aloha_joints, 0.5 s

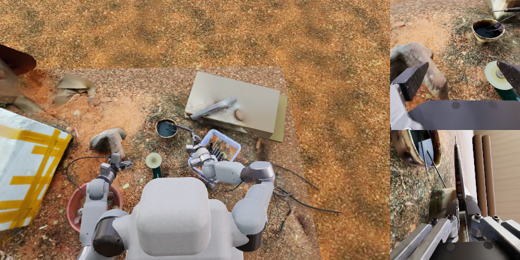R joints -21 64 -76 66 3 -22 43, 579 -46 159, 90 34 -26, 29 -3 96, 10. L joints 93 -63 -45 -106 -17 24 23, 420 330 229, 77 -22 -60, -28 -96 -1, 101. Camera -12 -34 1569, 39 -2 -92, -3 -100 1
[1.622, -1.094, -0.778, -1.854, -0.291, 0.425, 0.402, 1.00, -0.364, 1.115, -1.325, 1.150, 0.044, -0.377, 0.747, 0.10]

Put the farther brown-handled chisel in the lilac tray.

[1.622, -1.094, -0.778, -1.854, -0.291, 0.425, 0.402, 1.00, -0.503, 1.066, -1.146, 1.365, 0.288, -0.525, 0.810, 0.00]
